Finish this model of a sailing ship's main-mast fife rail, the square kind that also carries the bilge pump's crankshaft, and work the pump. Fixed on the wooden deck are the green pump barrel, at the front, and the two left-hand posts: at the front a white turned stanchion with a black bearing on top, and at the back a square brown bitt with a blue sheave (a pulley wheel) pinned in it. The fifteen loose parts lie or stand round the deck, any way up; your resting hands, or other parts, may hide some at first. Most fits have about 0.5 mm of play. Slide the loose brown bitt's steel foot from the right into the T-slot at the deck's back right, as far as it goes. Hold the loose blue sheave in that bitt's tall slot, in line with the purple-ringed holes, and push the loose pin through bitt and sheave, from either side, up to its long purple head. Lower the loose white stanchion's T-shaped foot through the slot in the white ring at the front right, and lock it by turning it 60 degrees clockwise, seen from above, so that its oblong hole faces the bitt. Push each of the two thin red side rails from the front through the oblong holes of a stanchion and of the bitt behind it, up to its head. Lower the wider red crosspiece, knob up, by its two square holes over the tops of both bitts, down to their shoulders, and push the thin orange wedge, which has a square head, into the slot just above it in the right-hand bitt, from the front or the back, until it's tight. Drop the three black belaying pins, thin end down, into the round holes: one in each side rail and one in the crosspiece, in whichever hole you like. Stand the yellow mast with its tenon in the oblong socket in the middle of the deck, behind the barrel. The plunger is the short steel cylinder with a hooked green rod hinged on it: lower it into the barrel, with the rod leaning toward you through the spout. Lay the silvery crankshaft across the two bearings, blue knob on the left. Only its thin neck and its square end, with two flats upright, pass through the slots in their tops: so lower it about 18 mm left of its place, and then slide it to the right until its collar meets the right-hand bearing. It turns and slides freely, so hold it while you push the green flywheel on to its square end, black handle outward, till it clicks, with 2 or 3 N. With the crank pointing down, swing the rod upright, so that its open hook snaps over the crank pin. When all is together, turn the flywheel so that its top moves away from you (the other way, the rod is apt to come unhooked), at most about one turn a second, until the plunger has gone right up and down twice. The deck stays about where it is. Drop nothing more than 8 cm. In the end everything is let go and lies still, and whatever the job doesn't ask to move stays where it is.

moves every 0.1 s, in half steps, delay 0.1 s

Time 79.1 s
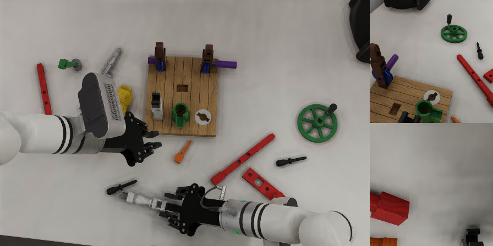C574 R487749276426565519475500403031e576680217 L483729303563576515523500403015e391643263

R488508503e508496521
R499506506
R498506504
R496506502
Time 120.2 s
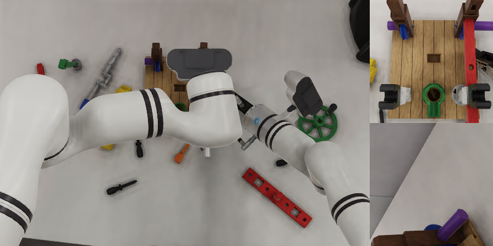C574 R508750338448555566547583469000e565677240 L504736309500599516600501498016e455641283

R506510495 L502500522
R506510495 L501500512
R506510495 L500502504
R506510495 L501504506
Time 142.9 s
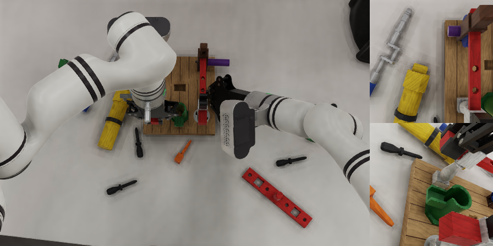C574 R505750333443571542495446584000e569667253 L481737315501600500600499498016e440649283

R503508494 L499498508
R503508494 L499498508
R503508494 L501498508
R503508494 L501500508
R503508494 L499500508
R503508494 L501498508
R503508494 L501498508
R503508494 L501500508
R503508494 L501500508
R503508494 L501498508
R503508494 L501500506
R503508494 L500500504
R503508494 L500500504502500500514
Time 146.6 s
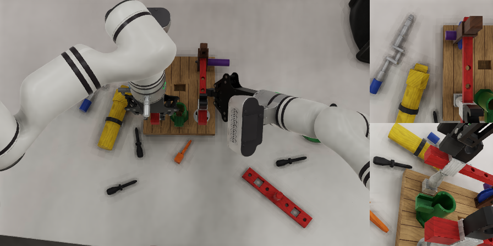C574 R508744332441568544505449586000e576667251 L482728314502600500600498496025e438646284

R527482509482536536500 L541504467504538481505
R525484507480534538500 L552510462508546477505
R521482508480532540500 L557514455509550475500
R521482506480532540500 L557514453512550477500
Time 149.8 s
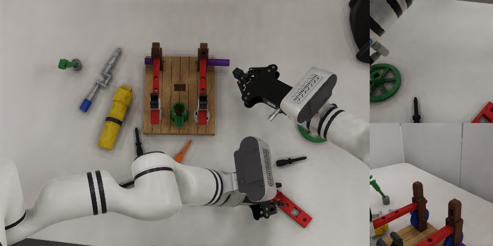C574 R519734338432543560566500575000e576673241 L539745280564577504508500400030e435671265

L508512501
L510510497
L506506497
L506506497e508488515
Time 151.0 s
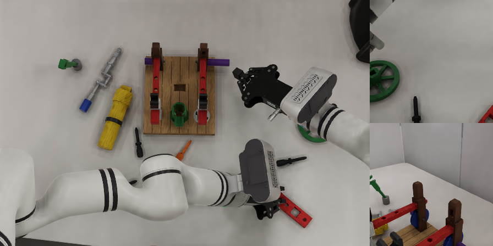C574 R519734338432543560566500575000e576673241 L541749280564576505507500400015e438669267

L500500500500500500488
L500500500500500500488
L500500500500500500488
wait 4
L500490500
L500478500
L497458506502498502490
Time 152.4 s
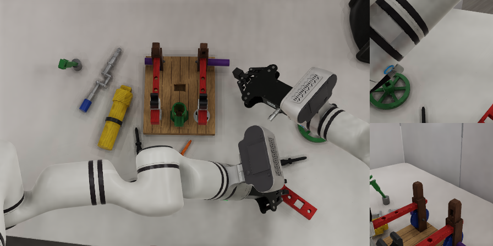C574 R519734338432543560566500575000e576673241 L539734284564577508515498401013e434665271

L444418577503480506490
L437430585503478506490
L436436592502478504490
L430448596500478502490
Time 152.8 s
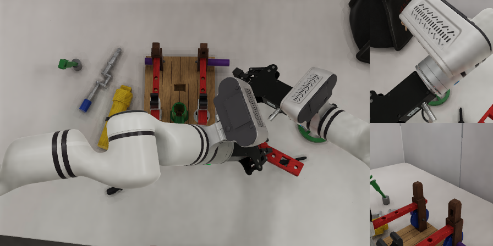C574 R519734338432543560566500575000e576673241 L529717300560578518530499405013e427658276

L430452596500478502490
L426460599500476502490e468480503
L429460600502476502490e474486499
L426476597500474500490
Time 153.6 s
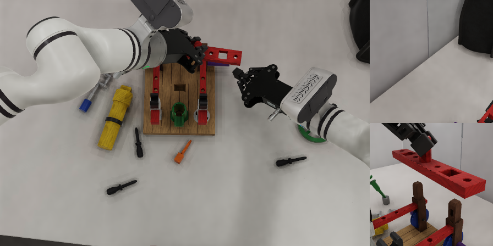C574 R519734338432543560566500575000e576673241 L500706340550577539561500421013e416650278

L467550548502482498490e512538481
L484552520502490498490e514540480
L496546504
L502524500
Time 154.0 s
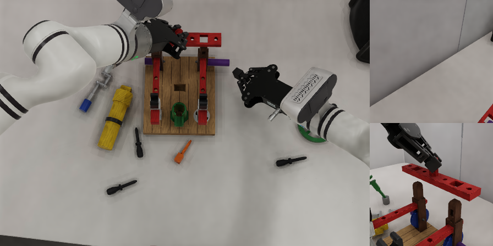C574 R519734338432543560566500575000e576673241 L494715349546576545569500428013e417655275

L500508500
hold
hold
hold
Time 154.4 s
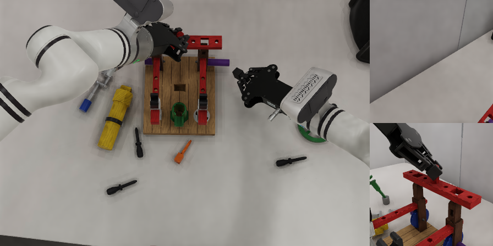C574 R519734338432543560566500575000e576673241 L495717349547576545569500428013e418656274

hold
L498500498
L498500496
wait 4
L498502500
L498506500
L500508500
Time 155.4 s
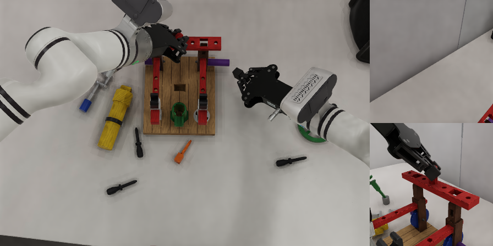C574 R519734338432543560566500575000e576673241 L494717348547576545569500428013e418657274

L502510500
L502508500
L500508500
L500510500
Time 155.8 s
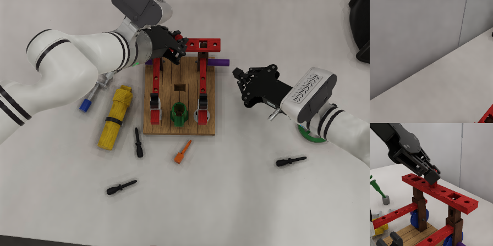C574 R519734338432543560566500575000e576673241 L494719348546576545569500428013e418657274

L500512500
L500508500
hold
hold
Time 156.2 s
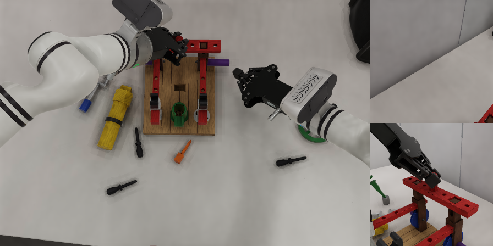C574 R519734338432543560566500575000e576673241 L494720348547576545569500428014e418658273

hold
L500508500
L500516500
L500520500
L500516500
L500510500
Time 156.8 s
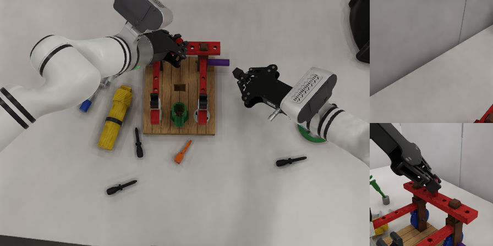C574 R519734338432543560566500575000e576673241 L494723348547576545569500428014e419659273

L500510500
L500512500
L500510500
L500508500
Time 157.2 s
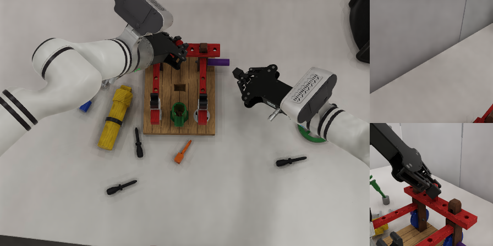C574 R519734338432543560566500575000e576673241 L494725348547576545569500428014e419660272

L500510500
L500506500
L498504498
L498504498
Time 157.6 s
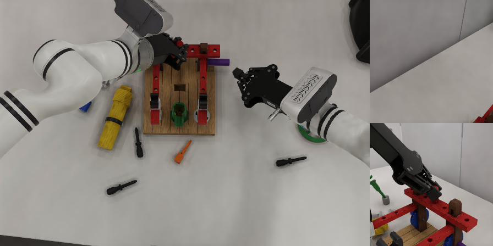C574 R519734338432543560566500575000e576673241 L494726348547576545569500428014e420660272

L498504498
L498504498
L498504498
L498504498
L498504498
L498504498
L498504498
L498504498
L498504498
L498504498
L498502500
L498500500
L498500500500500500514
L498500500500500500512
L498500500500500500509
hold
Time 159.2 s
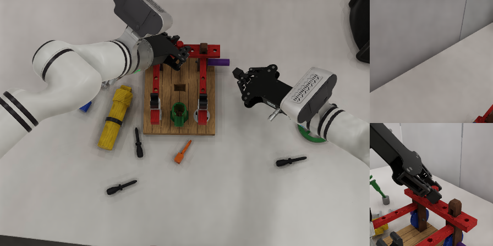C574 R519734338432543560566500575000e576673242 L494726348547576545569500428024e419660272

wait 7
R493506495489504505500 L496488496
R487512489477508513500 L491476491
R480518482466514520500 L483462488
R476524479456520525500 L478456486
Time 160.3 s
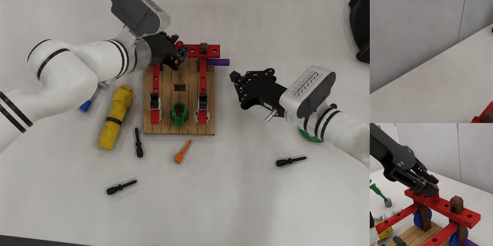C574 R518736336432545558569514571000e577673242 L493723347547576545569500428024e417659272

R473524477456522523500 L481462470498494504500
R475524477458522521500 L487474451495492507500
R477522478460520520500 L489496423493492507500
R480524480460522519500 L487510403493488507500e498542460
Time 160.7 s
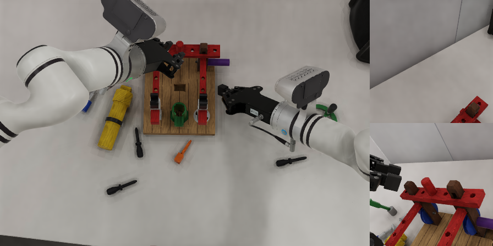C574 R512741331432552552574548548000e577672242 L491715338544578545572499431024e413659270

R480516486470518515500 L488526391491488509500e508556449
R485510490479512510500 L492530388491488507500
R491506495489506505500 L492536388493488507500
R496498498 L492538390493488507500
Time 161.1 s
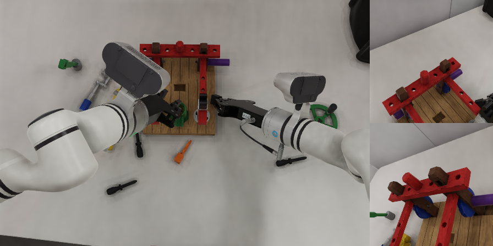C574 R509744328433556549572563527000e577672243 L489720316536582544578499437024e413668261

L493542400492488505500
L496544408492488505500e518538442
L497538432494488505500
L501532454496492502500
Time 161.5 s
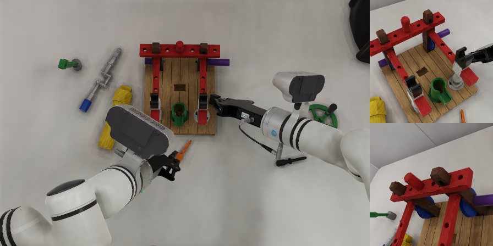C574 R509744328433556549572563527000e577671243 L487729296529586542583500444024e416675250

L500516480e500500498
L500504496e495494511
L500498504
hold
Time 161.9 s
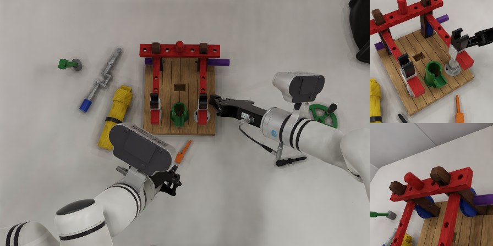C574 R509744328433556549572563527000e577671243 L487732291527587542584500446024e417677248

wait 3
L507524513
L515550525
L517556526
L519546522e503488528
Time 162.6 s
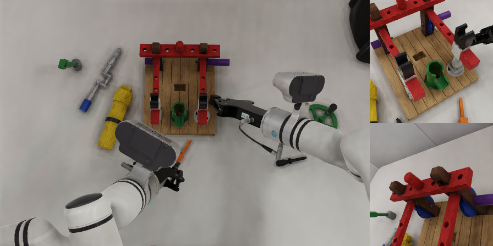C574 R509744328433556549572563527000e577671243 L489739295526587542585500447024e417677248

L516538518e500484534
L508522515
L505520508
L507522505
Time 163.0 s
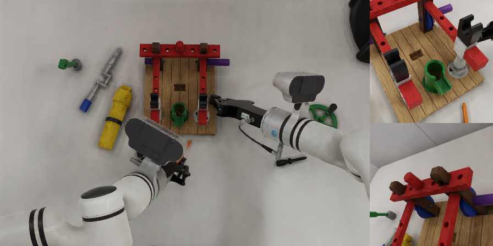C574 R509744328433556549572563527000e577671243 L491746298527587542584500446024e418675253

L507520505e500488522
L507516505e499484528
L501512508
L500508504
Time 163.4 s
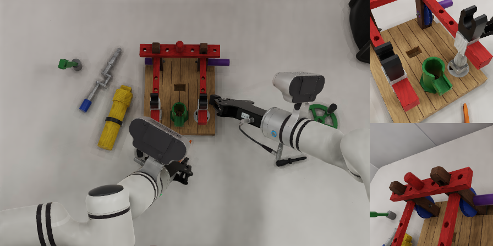C574 R509744328433556549572563527000e577671243 L492750299527587542584500446024e419674255

L500508502
L502510504e500488520
L502512504e501486524
L501506506
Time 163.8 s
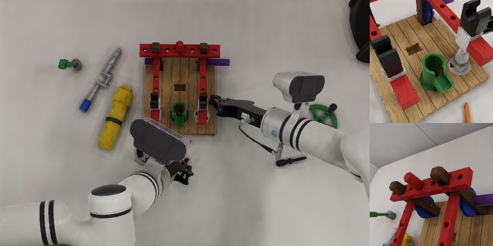C574 R509744328433556549572563527000e577671243 L493752299527587542585499447024e419673257

L500504502
hold
L500500500500500500476
L502500500500500500476
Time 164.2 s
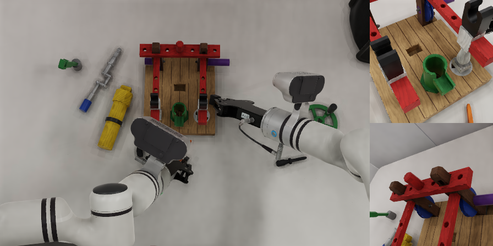C574 R509744328433556549572563527000e577671243 L493752300527587542584500446019e419672258

L502500500500500500487
L500500500500500500490
L498500500500500500490
L498500500500500500490
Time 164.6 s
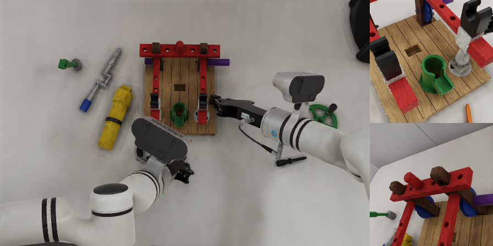C574 R509744328433556549572563527000e577672243 L493752300527587542584500446011e419672258

hold
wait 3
R494514505 L500490500
R491528507 L500478500
R482520502 L500454496498498502490
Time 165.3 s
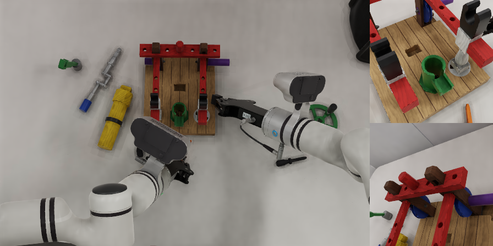C574 R510746329434556550573562527000e576672244 L493751300527587542584499446011e419671259

R482508498 L499436490494496505490
R490502501 L501430488489492507490e529474547
R494502501 L498434486485488510490e544474550
R494500501 L503440488489492509490
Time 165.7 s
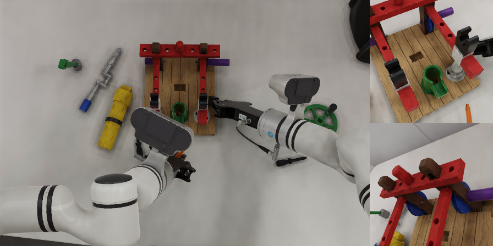C574 R508749329433556549573563527000e572673245 L493738297522590537587499451011e423668265

R494502501 L509440493489490507490
R494502501 L512434503489484507490
R492502501 L513438507490486505490
R494502501 L516448520494486503490
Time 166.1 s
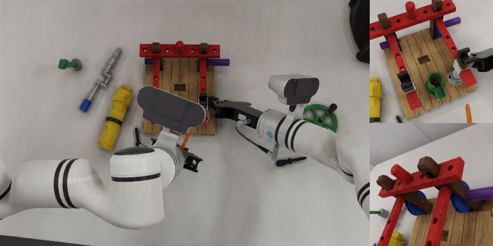C574 R508750329433556549573563527000e571673246 L494725297514594532592499460011e433663272

R494502499 L518452538498480502490
R496504498 L523450546498480502490
R496504498 L517466528498488502490
R496506498 L516478536502488500490e522466520
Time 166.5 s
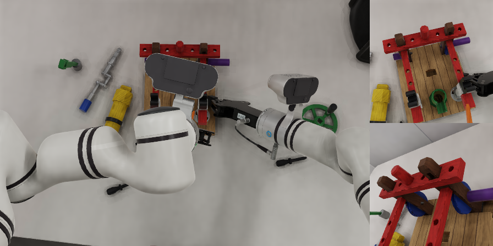C574 R507750330433555549572564527000e570673246 L497716305509595531596500473011e442657278

R496508496 L518484554504482500490e526464519
R498508496 L518482556508484499490
R498508496 L520502552512486499490
R500508496 L518522556514486498490
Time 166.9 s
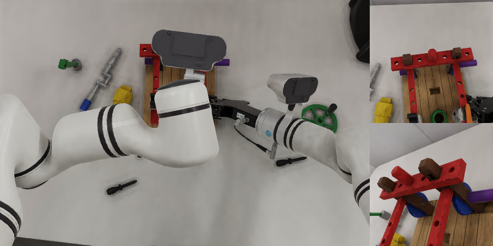C574 R507750330433555550572564527000e569673246 L500713315505594535599500485011e447652280

R499508494 L519526560514486498490
R499508494 L515516541510490497490
R499508494 L511518531510494499490
R499508494e505494506 L507526529510494499490e508496501
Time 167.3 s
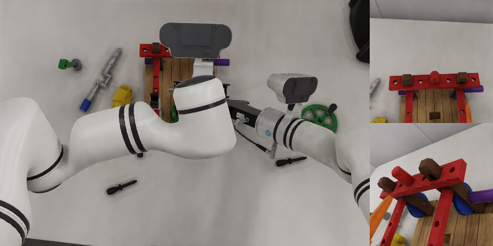C574 R507750330433555550572564527000e569672247 L503718325503590543600500494011e451652279

R499508494e507494505 L509526527508496499490e508492503
R502508496 L507516525508496499490
R502508496 L506512519506496499490
R502508496 L505512511
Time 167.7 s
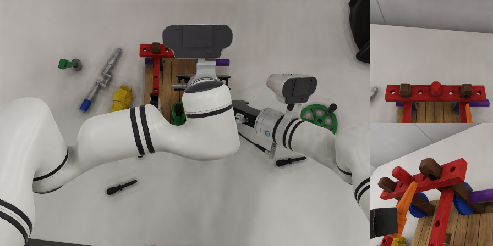C574 R507750330432555550572564527000e570672247 L504722331501587549600500498011e452652279

R502508496 L503510510
R502508496 L503508508
R502508496 L503508506e503484508
R502508496 L503508508e501482510
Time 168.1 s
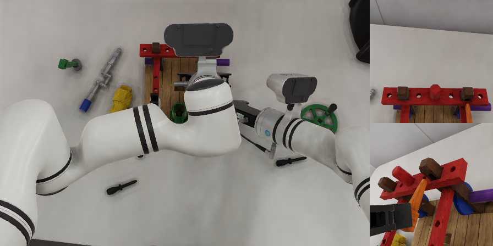C574 R507750330432555549572564527000e570672247 L504725332501587549600500498011e453652279

R502508496 L501504512
R502508496 L501504510
R502508496 L502504504
R502508496
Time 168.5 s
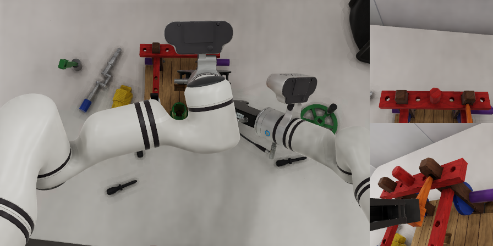C574 R507750330432555549572564527000e570672247 L504726334501587549600500498011e453650280

R502508496
R502508496
R502508496
R502508496
R502508496
R502508496
R502508496
R502508496
R502508496
R502508496
R502508496
R502508496
R502508496
R502508496
R502508496 L500500502
R502508496 L499500506
R502508496 L499500508
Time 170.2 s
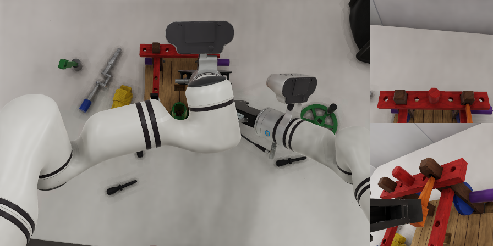C574 R507750330432555549572564527000e570672247 L504726334501587549600500498011e453650280

R502508496 L499500508
R502508496 L501498510
R502508496 L501498512e505482508
R502508496 L501498508e503484508
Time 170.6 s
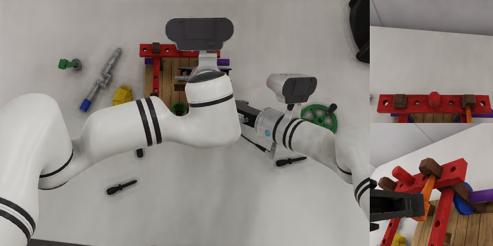C574 R507750330432555549572564527000e570672247 L504727336501587549600500498011e454650280

R502508496 L499496506
R502508496
R502508496
R502508496
R502508496
R502508496
R502508496
R502508496
R502508496
R502508496
R502508496
R502508496
R502508496 L501500506
R502508496 L500500516
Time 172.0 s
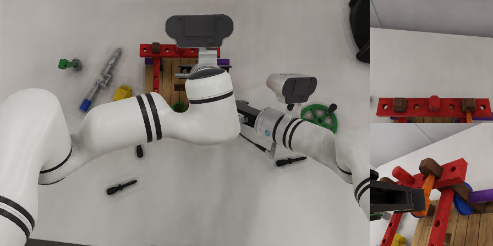C574 R507750330432555549572564527000e570672247 L504726337501587549600500498011e454648281

R502508496 L502500520
R502508496 L502500518
R502508496 L501500510
R502508496 L501498508
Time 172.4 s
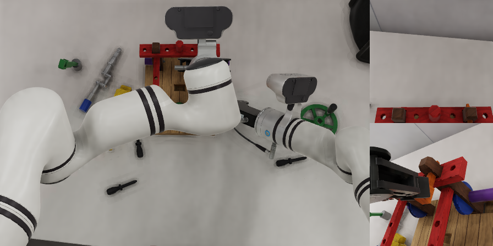C574 R507750330432555549572564527000e570672247 L504727341501587549600500498011e455647281

R502508496 L501500510e510484503
R502508496 L501500512498500500490e511484505
R502508496 L501498512
R502508496 L501498512
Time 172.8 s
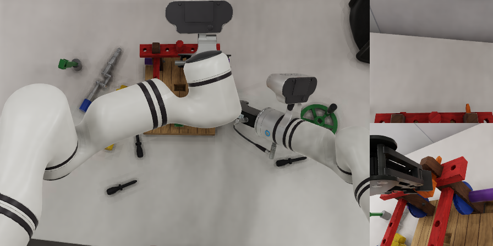C574 R507750330432555549572564527000e570672247 L504727342501588548600500498011e456645281

R502508496 L501498508
R502508496 L501498506
R502508496 L501498506
R502508496 L501498506
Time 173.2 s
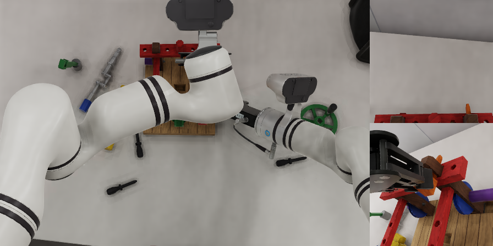C574 R507750330432555549572564527000e570672247 L504727343501588547600500498011e457644281

R502508496 L501498506
R502508496 L501498506
R502508496 L501498506
R502508496 L501498506
R502508496 L501498506
R502508496 L501498506
R502508496 L501498506
R502508496 L501498506
R502508496 L501498506
R502508496 L500498504
R502508496 L500500502
R502508496 L500500504502500500514
R502508496 L500498504500500500511
R502508496 L500498502500500500508
